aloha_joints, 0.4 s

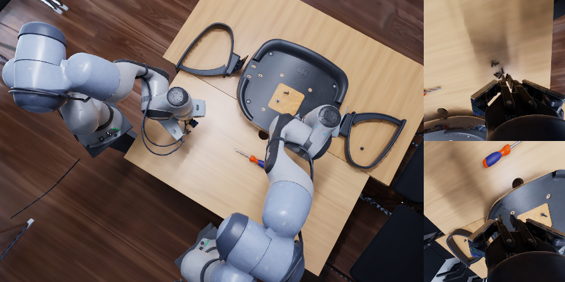R joints 18 18 -1 -113 0 135 22, 597 -209 155, 6 1 -100, 9 100 2, 29. L joints -18 -4 -23 -162 -3 159 -44, 282 149 60, 1 0 -100, -9 100 0, 14. Camera 180 -145 1347, 10 11 -99, 77 -64 0
[-0.314, -0.073, -0.408, -2.826, -0.055, 2.777, -0.760, 0.15, 0.313, 0.319, -0.019, -1.973, -0.005, 2.361, 0.391, 0.33]

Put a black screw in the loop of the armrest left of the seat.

[-0.079, 0.034, -0.255, -2.630, 0.020, 2.670, -1.106, 0.00, 0.430, 0.137, 0.122, -2.219, -0.077, 2.410, 0.185, 0.32]
